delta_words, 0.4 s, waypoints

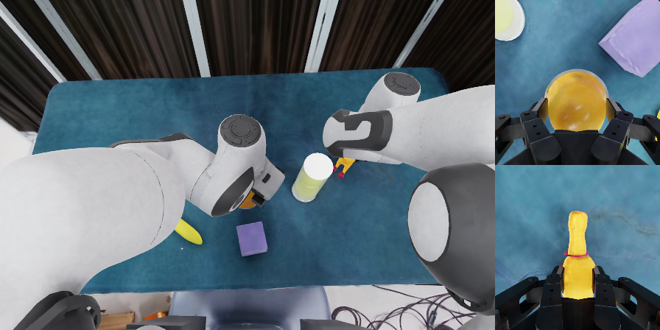R 289 821 390, -1 100 1, 77 1 -64, 28. L -19 774 262, 0 100 2, -59 1 -81, 69. Camera 871, -2 92 40, 100 2 0

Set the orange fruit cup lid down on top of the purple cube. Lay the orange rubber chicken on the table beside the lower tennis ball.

R right 2 up 11 near 11 tipnear 1 close 28 L left 4 up 13 near 13 tipnear 1 close 40
